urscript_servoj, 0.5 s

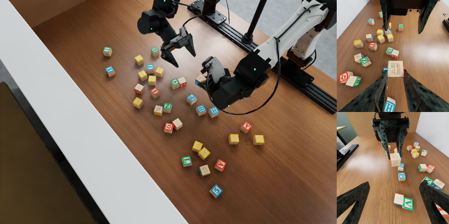R joints 10 111 70 -21 -64 -56, 376 -27 152, 5 92 -38, 100 -7 -5, 82. L joints -5 112 80 -47 51 74, 383 85 130, 6 -79 -62, -99 -10 4, 31. Camera 782 355 794, -29 -35 -89, -76 65 -1
servoj([0.1746, 1.9300, 1.2213, -0.3697, -1.1196, -0.9849]) # right
rq_move(49) # right
servoj([-0.0882, 1.9545, 1.4000, -0.8204, 0.8967, 1.2884]) # left
rq_move(176) # left

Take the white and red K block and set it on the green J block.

servoj([0.1995, 1.9968, 1.3335, -0.4628, -1.1563, -1.0786]) # right
rq_move(50) # right
servoj([-0.1210, 1.9834, 1.4571, -0.8677, 0.9423, 1.3500]) # left
rq_move(205) # left
